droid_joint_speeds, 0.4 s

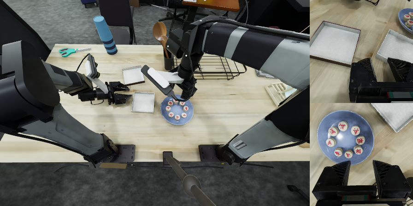R joints 34 106 89 -76 -6 -97, 265 -44 99, -11 6 -99, 75 66 -4, 56. L joints 26 108 48 -39 66 92, 301 201 39, 33 -85 -41, -90 -42 14, 41. Camera 21 65 525, 40 -1 -92, 0 -100 2

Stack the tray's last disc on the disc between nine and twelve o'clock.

[0.00, 0.01, 0.02, -0.01, -0.01, -0.01, 0.40, 0.00, 0.02, 0.01, -0.03, -0.01, 0.02, 0.55]
